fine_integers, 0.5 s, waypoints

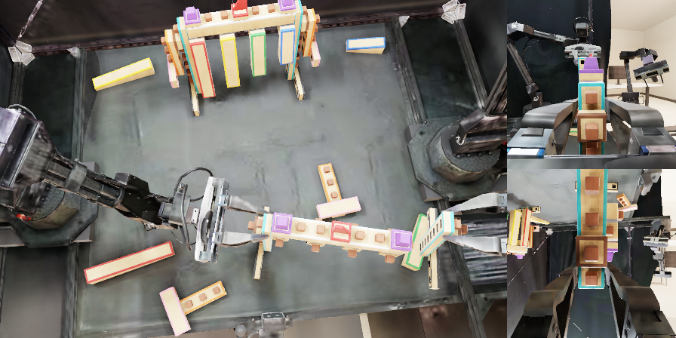R -192 -281 304, 20 86 -48, -97 22 -1, 31. L -145 3 230, -26 -92 29, -96 26 -1, 31. Camera -273 25 910, 32 -2 -95, -11 -99 -1
-19174,-28057,30426,-13563,16969,7986,3110,-14550,275,22968,8145,-10897,11206,3106

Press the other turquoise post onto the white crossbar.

-21976,-26651,25726,-12045,15518,8921,0,-14479,144,22587,8288,-11039,11153,0
